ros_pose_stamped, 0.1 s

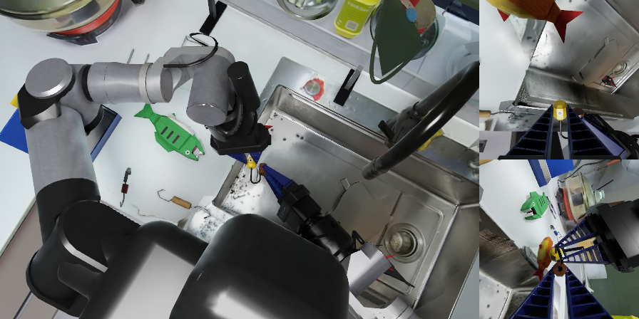R 277 44 298, 32 93 -18, 30 8 95, 17. L 285 83 293, -9 -34 -94, 49 -83 25, 20. Camera 116 23 1203, 17 9 -98, 47 -88 0
right_pose: {position: {x: 0.2766, y: 0.0442, z: 0.2980}, orientation: {x: 0.224, y: 0.734, z: 0.641, w: 0.023}}
right_gripper: {position: 0.0166}
left_pose: {position: {x: 0.2847, y: 0.0830, z: 0.2935}, orientation: {x: 0.954, y: 0.244, z: -0.084, w: 0.155}}
left_gripper: {position: 0.0196}

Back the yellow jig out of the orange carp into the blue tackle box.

right_pose: {position: {x: 0.2758, y: 0.0471, z: 0.2990}, orientation: {x: 0.224, y: 0.733, z: 0.642, w: 0.022}}
right_gripper: {position: 0.0000}
left_pose: {position: {x: 0.2847, y: 0.0830, z: 0.2935}, orientation: {x: 0.954, y: 0.243, z: -0.084, w: 0.154}}
left_gripper: {position: 0.0000}
